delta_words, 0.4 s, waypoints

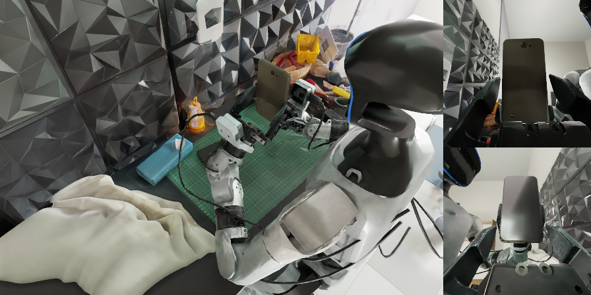R 113 448 461, -54 -68 -50, -69 2 73, 82. L 95 400 445, 53 -68 50, 68 -1 -74, 78. Camera 663, 0 78 62, 100 0 0

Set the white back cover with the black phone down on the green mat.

R left 3 down 1 near 2 tipright 1 L right 0 tipaway 0 close 14
